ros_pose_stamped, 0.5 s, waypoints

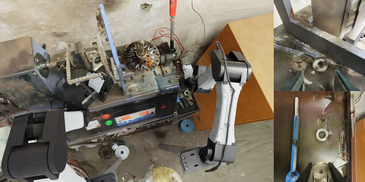R 394 -341 61, 50 4 -86, 5 -100 -2, 19. L 403 71 327, 58 -70 -41, -78 -63 -2, 38. Camera 122 17 1015, 28 -7 -96, -26 -97 0
right_pose: {position: {x: 0.3935, y: -0.3412, z: 0.0609}, orientation: {x: -0.965, y: -0.020, z: -0.260, w: 0.014}}
right_gripper: {position: 0.0188}
left_pose: {position: {x: 0.4030, y: 0.0715, z: 0.3272}, orientation: {x: 0.757, y: -0.366, z: 0.492, w: 0.227}}
left_gripper: {position: 0.0379}

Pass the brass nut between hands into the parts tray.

right_pose: {position: {x: 0.4016, y: -0.3411, z: 0.0115}, orientation: {x: -0.979, y: 0.002, z: -0.205, w: 0.003}}
right_gripper: {position: 0.0000}
left_pose: {position: {x: 0.4024, y: 0.0711, z: 0.3268}, orientation: {x: 0.758, y: -0.362, z: 0.492, w: 0.227}}
left_gripper: {position: 0.0388}
